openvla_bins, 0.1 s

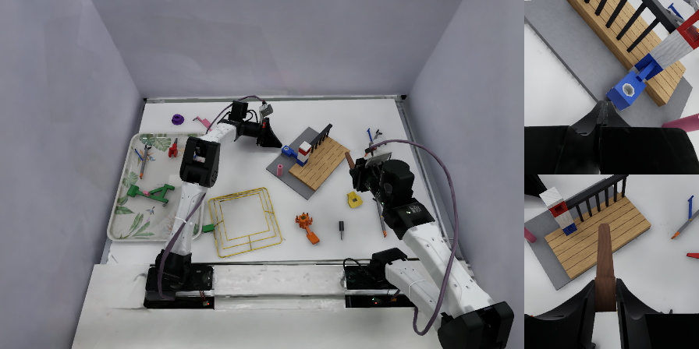R 283 -14 886, -23 -58 78, 97 -22 12, 20. L 65 -121 1128, 98 17 10, 0 50 -86, 0. Camera 959, 0 -50 -87

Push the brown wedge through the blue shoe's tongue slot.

128 128 128 128 128 128 0 130 129 126 128 128 128 0
